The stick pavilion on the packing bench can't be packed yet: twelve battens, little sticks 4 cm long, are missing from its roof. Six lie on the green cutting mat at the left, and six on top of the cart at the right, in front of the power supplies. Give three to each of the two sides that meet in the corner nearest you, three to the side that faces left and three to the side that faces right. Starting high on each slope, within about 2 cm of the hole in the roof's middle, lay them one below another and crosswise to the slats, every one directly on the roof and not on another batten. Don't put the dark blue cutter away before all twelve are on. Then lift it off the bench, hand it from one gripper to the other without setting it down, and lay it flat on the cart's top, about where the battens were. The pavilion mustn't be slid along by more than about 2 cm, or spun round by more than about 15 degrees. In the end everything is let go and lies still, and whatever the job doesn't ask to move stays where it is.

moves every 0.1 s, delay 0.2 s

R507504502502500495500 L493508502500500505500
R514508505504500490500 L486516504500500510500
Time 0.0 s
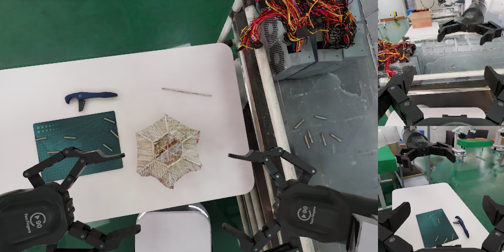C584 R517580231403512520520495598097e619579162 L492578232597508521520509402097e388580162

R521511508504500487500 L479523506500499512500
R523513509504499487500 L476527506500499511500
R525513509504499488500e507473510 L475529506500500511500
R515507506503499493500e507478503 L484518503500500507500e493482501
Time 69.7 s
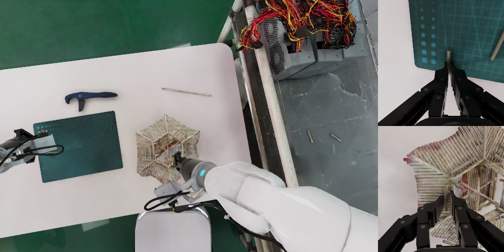C584 R506685228475597500445486583010e575563207 L380714251487596524522527406003e403580185

L502501499
L502501499499500500509
R502492498 L506495498
R504485497 L509489497499501500500
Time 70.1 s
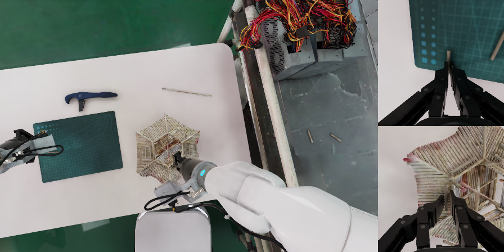C584 R506685228475597500445486583009e576563207 L380714251488596524522527406003e402579184

R508469499498503499500 L513478496497506501500
R511459499497505499500 L514470495496507501500
R517450501496508499511 L523464494496508500500
R525447499495511498511 L526462491495508500500
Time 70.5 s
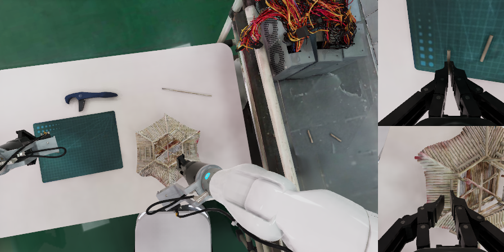C584 R509676226477597498448489585009e579557207 L387707250489597521517523404003e399573184

R533448502496513497508 L530463489495508501500
R537451503496513497500e522473491 L533465489496508501500
R536462505498511498500e522480490 L529473490496507500500
R531472506499509499500 L523479492496506500500
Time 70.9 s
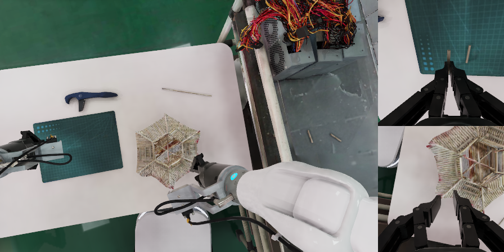C584 R522657226481598495462498592019e585545206 L400692245491598516507517402003e396563186

R530477504499508499500 L523482492497505500500
R520483504500506499500 L519488495498503500500
R521485506501506499500 L517489494498504500500
R526485505501507499500 L521487492497504500500
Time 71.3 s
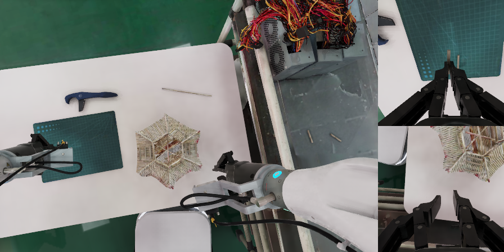C584 R534648227482598495473500596019e593539202 L409685243493599513501513401003e397558188

R534484507501509499500 L528484492497505499500
R523489505501506500500e513484489 L519489495498504500500
R523491506501506499500e513484488 L519490494498504500500
R528490508502508499500 L523489492497504500500
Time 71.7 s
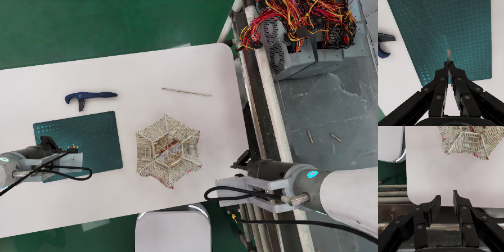C584 R545644229484599497481499598019e599535198 L418681240494599509495509401003e399555191

R535489509502509499500 L529487492497505499500
R526493506502506499500 L520491495498504499500e507501505
R525495507502506500500 L520492494498504499500e507502505
R530495507502507500500 L522492491497504500500
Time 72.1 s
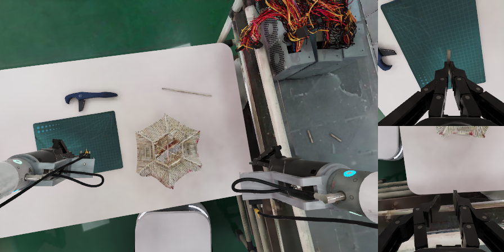C584 R556641232485599501491498600019e605532193 L427677238496600506489506401003e402554194

R537494509502509499500e515491483 L530489490497505499500
R525495507502507499500e509490488 L521491495498504499500
R523496509503507500500 L520493494498504499500
R528498509503507500500 L524493492498504500500
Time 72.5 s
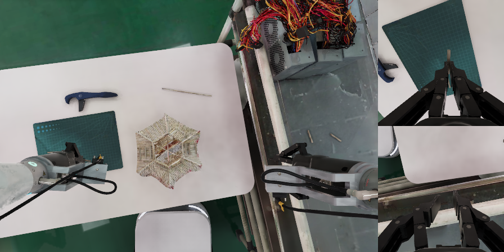C584 R568640234487599504500496600019e610531188 L436674234497600502484502401003e406553197

R537498510502509500500 L531491491498505499500
R525498508502507500500 L521493494498504499500
R525499507502507500500 L520494494498503499500
R529500508503507500500 L524494492498504499500
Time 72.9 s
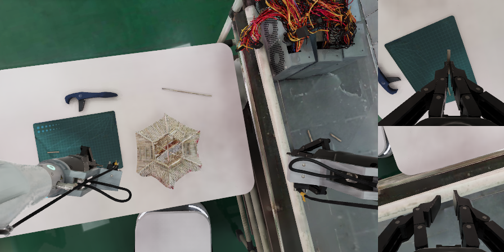C584 R579640238488599508510493599019e614531184 L445671231498600500478499402003e411552200

R537500510503509500500 L531493491498505498500e518490510
R525500507502506501500 L521495494499504499500e513489507
R525502507502506501500 L522496495499504499500
R529504508502508501500e504500494 L526496493498504499500
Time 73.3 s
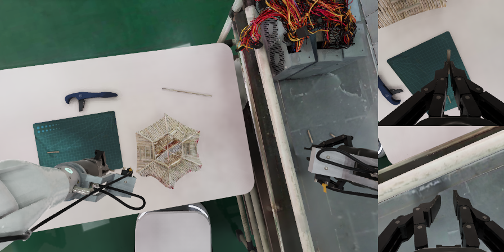C584 R591640241489599512518490598019e617532180 L455669228500600497473497404003e416550203

R536505510502509500500e504501494 L531495492498505498500
R524501508502506500500 L521496495499503499500
R522504508502506501500 L520499495500503499500
R527508509502507501500 L525500494500504498500
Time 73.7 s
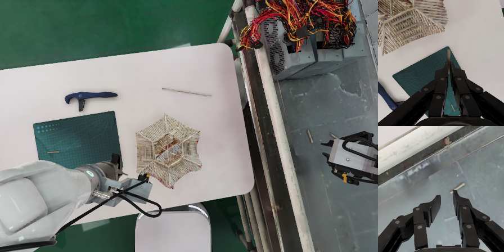C584 R602642243490598515527488595019e619533178 L465668225502600495468496405003e422549206

R534510510502510501500 L532501493500506498500
R521506507502507501500 L523501496500504498500
R520510507502506501500 L523505497500504498500
R523515509502507502500 L524509498501504498500e515504503
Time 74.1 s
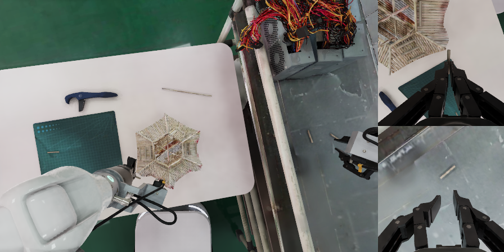C584 R614646246491598518537487592019e619536178 L474669223504600494462496407003e428550208

R529519509502509502500 L531511497502505497500
R517512508502506501500 L520508498501503498500
R511515507502505501500 L514511500501502499500
R508519507502506501500 L511514503
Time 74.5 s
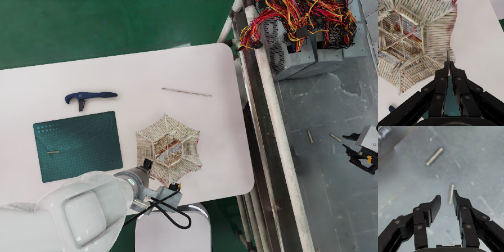C584 R623652248491598520545486588019e619541179 L484672222506600495458499409003e432552209

R510521504501506501500 L511514502502501499500
R506515506501505501500 L509511503
R504511506502504501500 L506509502501501500500
R501507506502502501500 L505507502e504511499
